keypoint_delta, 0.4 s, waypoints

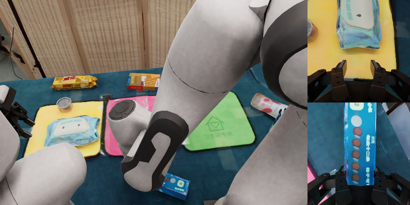R -30 734 326, 15 99 -6, -37 0 -93, 41. L -476 695 494, 42 90 6, 14 0 -99, 47. Camera 771, -1 75 66, 100 2 0

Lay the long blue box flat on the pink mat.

R490463532486500462515500536 L500500500499500505501500496
